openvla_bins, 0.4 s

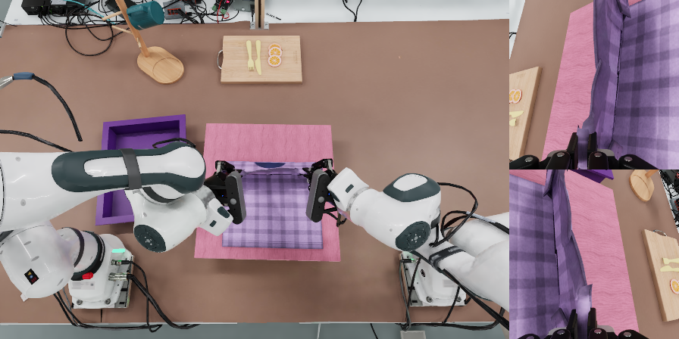R 149 8 861, -43 -33 84, 10 -94 -32, 12. L -48 13 865, 43 -34 84, 12 94 32, 12. Camera 1038, -1 -35 -94

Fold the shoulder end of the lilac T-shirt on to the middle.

128 135 130 131 133 136 113 129 136 130 132 122 122 114
